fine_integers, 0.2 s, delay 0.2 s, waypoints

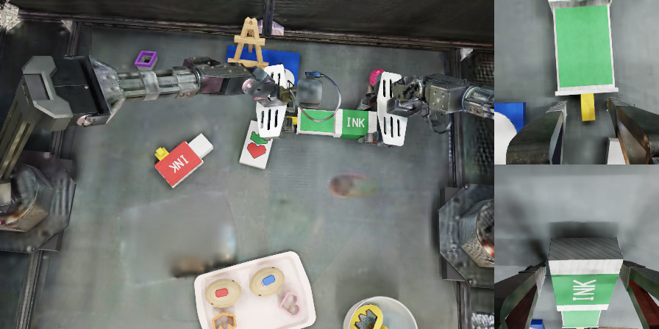R 223 -219 16, 0 26 -96, -100 -1 0, 64. L 223 -63 16, 0 -50 -86, -100 0 0, 36. Camera -149 16 1015, 25 1 -97, 7 -100 1
22303,-21897,1581,-20873,20702,2778,6409,22268,-6338,1615,19214,-19257,5152,3605

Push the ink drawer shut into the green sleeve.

22293,-21854,1612,-20924,20806,2792,1489,22275,-6302,1596,19197,-19299,5137,0
